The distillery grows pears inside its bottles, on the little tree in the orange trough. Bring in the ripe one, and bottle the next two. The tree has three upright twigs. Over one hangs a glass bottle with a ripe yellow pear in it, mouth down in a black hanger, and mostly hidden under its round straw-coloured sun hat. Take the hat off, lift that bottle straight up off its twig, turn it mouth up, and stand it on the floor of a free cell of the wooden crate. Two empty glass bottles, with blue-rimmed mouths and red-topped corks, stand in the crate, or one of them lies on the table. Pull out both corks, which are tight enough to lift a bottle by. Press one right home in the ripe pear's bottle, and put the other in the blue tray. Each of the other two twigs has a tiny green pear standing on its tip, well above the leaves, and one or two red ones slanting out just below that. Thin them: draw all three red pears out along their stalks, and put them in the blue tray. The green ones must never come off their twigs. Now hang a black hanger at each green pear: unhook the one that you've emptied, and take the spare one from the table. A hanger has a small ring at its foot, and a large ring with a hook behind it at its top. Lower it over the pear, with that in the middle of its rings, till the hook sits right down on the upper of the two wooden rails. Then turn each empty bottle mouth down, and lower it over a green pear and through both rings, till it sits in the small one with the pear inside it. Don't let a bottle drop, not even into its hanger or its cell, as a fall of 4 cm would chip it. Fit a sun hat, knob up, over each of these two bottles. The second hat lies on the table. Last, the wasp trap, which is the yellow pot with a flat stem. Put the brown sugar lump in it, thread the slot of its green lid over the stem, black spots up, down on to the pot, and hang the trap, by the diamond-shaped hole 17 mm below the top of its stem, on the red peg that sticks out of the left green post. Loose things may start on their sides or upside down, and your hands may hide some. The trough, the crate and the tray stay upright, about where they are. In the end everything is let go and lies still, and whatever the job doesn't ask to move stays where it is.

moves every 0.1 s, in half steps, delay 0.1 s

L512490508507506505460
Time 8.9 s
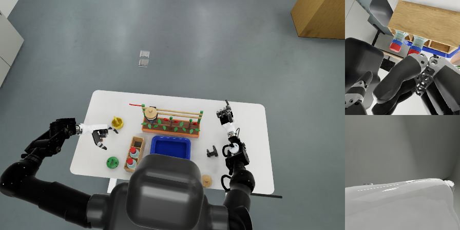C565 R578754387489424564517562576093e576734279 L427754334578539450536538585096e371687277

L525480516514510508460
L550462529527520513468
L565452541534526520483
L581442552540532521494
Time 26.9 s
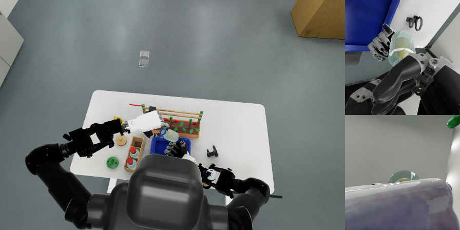C565 R505741333487424564422548541066e588731268 L492724334564569466576448539029e384695296

R521532458498510500500
R547530455498520500500e512520433
R585522466498532500500e526508418 L482512503499498508490
R616514481496542501500 L465524507497496515490
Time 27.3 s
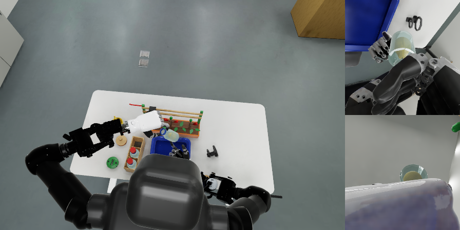C565 R513745326496424565428547551066e590732259 L491724334563570466577449540029e383694295

R619508484496542501500 L435544514495492527490
R611506484498538498500 L414556518495488538490
R583506487498528498500e510494435 L400564520494486544490
R557506489498518498500e501502441 L396564521494484544490
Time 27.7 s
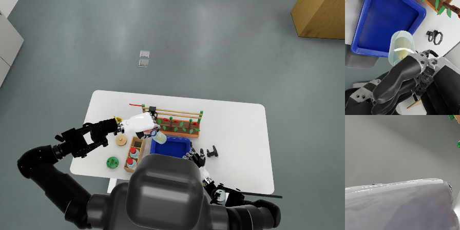C565 R535745324513424564444547568066e595731247 L476736336547582466583472547029e380689292

R527508491498508500500 L400560522493484540490
R507506495 L405558526495486538490
L430542519497490529490
Re492506481 L454526513497492519490
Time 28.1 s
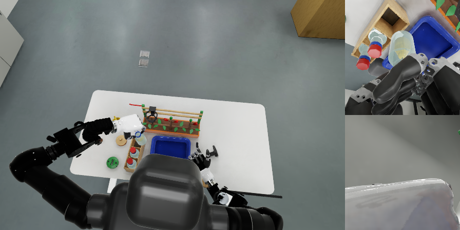C565 R539746323516425564447548570066e595731241 L458748339527590466583496555029e378686289

Re492506481 L477512508498496511490
R500506498 L489504506
hold
hold
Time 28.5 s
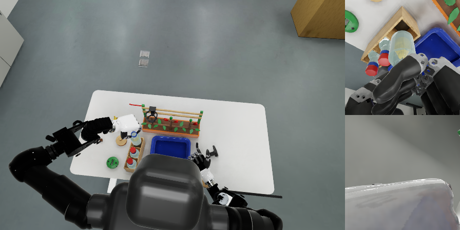C565 R539746322516425564446548570066e594732239 L455749340524591466582500557029e378685289

hold
hold
hold
hold
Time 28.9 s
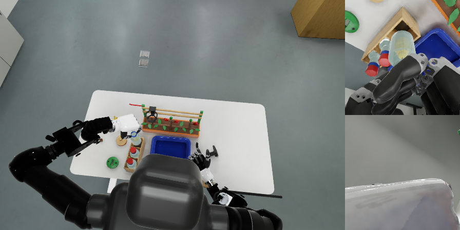C565 R539746322516425564446548570066e594732239 L455749341524591466582500557029e378685289

hold
L500510498
L500520498502500498490
L502524498
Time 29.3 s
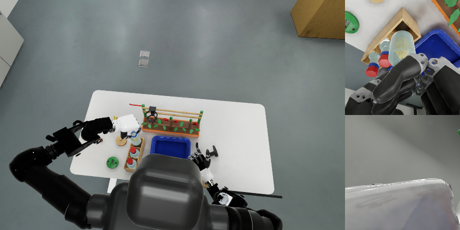C565 R539746322516425564446548570066e594732239 L455750341524591466582500557029e378686289

L500524498
L500524500
L500526500
L500536498
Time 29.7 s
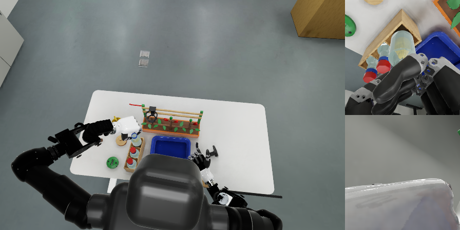C565 R539746322516425564446548570066e594732239 L455755340524591467582499557029e378688289

L500544498
L502548498
L502548498
L502546498
